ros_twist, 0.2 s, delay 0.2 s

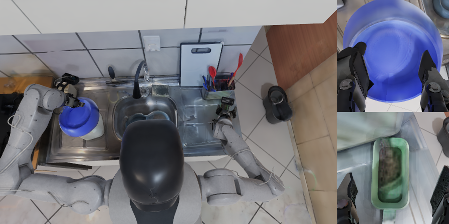R 441 -425 79, 76 -32 -56, -31 -94 11, 95. L 418 392 315, 28 -6 -96, -36 -93 -4, 57. Camera 43 -48 1237, 31 -1 -95, -4 -100 0

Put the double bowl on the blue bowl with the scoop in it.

right_twist: {linear: {x: 0.000, y: 0.000, z: 0.000}, angular: {x: 0.00, y: 0.00, z: 0.00}}
right_gripper: {position: 0.096}
left_twist: {linear: {x: -0.028, y: -0.147, z: -0.023}, angular: {x: -0.02, y: 0.16, z: 0.24}}
left_gripper: {position: 0.058}
